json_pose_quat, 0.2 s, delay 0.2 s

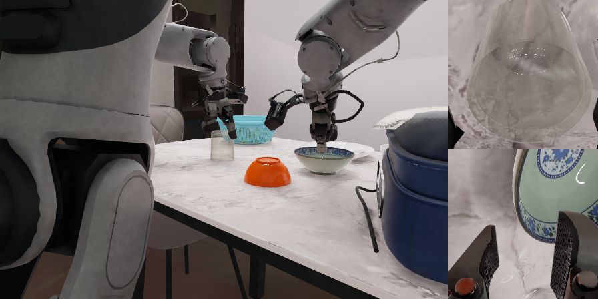R 345 -331 87, 53 0 -85, 85 0 53, 33. L 475 -26 76, 18 -9 -98, -42 -91 1, 84. Camera -469 -392 222, 92 35 -18, 36 -93 0
{"right": {"position": [0.345, -0.331, 0.087], "rotation": [0.196, 0.679, 0.680, 0.195], "gripper": 0.033}, "left": {"position": [0.475, -0.026, 0.076], "rotation": [0.024, 0.972, -0.211, 0.099], "gripper": 0.084}}

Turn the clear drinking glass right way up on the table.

{"right": {"position": [0.345, -0.330, 0.088], "rotation": [0.194, 0.680, 0.680, 0.194], "gripper": 0.034}, "left": {"position": [0.475, -0.027, 0.074], "rotation": [0.024, 0.972, -0.213, 0.100], "gripper": 0.052}}
